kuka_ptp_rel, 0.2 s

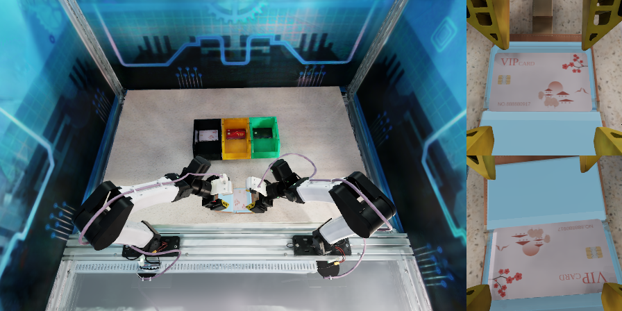R joints 35 85 23 8 -42 -37, 171 -51 32, -2 80 -60, 100 -3 -8, 65. L joints -41 80 32 -7 34 37, 170 36 56, 0 -72 -69, -100 0 1, 59. Camera -166 0 942, 50 1 -86, 0 -100 -1

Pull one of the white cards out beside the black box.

R: PTP_REL {A1 -0.49, A2 0.06, A3 -0.37, A4 0.30, A5 -0.37, A6 -0.32}
R: GRIP(66.1)
L: PTP_REL {A1 -1.36, A2 1.23, A3 1.08, A4 -0.03, A5 -1.45, A6 -0.68}
L: GRIP(60.4)
